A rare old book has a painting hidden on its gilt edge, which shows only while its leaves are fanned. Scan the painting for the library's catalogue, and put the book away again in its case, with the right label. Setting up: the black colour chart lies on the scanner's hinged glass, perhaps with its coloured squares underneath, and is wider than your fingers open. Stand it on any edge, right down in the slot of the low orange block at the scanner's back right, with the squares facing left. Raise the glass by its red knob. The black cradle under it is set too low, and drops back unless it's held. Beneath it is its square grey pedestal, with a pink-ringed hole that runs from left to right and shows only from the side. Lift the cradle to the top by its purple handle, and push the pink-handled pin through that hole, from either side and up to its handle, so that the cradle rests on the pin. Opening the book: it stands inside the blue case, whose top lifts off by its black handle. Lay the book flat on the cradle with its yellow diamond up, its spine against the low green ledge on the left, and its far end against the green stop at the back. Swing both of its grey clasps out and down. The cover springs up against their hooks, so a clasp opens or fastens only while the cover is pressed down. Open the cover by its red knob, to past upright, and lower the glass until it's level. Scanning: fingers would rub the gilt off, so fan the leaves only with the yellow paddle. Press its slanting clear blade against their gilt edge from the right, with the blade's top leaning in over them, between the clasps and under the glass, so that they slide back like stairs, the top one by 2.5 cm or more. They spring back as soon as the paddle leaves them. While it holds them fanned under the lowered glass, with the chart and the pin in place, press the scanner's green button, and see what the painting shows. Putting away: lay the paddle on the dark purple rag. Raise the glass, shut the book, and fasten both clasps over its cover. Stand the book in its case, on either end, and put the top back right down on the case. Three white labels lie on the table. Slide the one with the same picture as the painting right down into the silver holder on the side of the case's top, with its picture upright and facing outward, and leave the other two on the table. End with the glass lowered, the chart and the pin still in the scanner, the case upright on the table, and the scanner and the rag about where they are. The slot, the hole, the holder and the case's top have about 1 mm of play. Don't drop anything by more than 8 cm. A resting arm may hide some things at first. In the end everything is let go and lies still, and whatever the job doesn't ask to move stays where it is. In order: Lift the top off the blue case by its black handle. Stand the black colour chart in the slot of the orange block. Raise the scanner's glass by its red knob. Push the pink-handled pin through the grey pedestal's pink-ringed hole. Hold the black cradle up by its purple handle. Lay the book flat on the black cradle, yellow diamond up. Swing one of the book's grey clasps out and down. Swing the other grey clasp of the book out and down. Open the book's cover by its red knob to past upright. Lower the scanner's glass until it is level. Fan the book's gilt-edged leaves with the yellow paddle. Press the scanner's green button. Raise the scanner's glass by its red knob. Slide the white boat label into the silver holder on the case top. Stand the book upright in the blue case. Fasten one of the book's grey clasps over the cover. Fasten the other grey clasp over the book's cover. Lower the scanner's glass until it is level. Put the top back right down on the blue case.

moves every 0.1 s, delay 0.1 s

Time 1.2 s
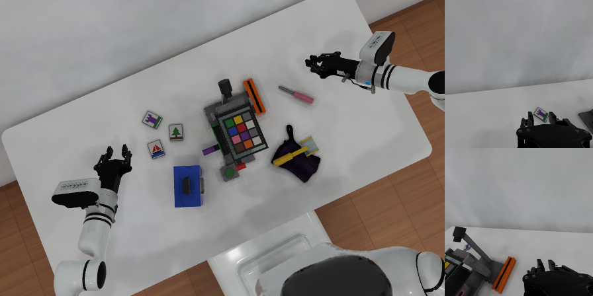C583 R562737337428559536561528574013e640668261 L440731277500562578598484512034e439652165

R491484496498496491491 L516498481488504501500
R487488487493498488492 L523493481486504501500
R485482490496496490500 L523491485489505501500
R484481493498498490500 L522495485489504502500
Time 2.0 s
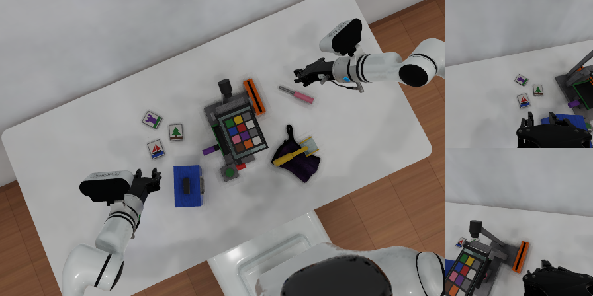C583 R551729326449584522568523570000e633640279 L460728261505586550599489509034e436641172

R470487480499502489500 L534501486489504504500
R478490488500500494500 L522500492493503502500
R476494485501501495500 L523502493493503503500
R477499480500507493500 L527507487490501504500
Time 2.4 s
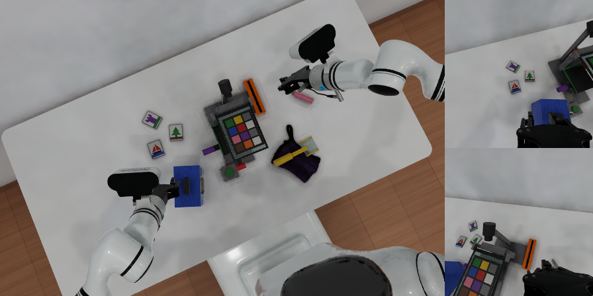C583 R543726320462590522574516565000e621632284 L470729255502593537600494508034e437640183

R465496474500505493500 L537506487490504504500
R475498481500502495500 L526504493493503503500
R476500482502503496500 L513501498498502501500
R475503481503508496500 L503500500
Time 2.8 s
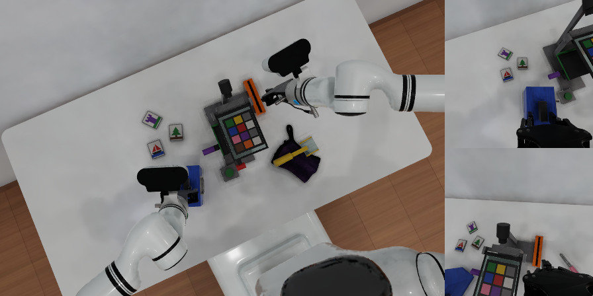C583 R533725312473592527583508555000e605632287 L480731251499597526600500506034e441642195

R467502474503506496500
R476502479502504497500
R480503484502503498500
R484504488502505499500
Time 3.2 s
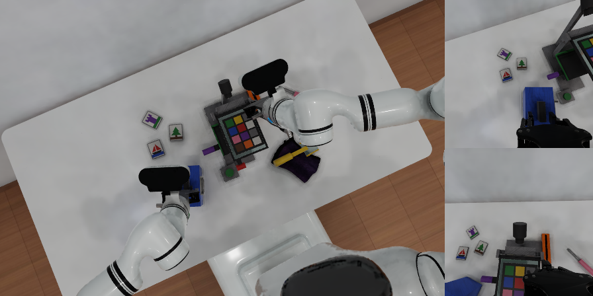C583 R524726305479592532588504548000e591633286 L480731251499596526600500506034e441642196

R484504487502504500500
R488504489502503499500
R490503491502502499500
R491502493502502499500
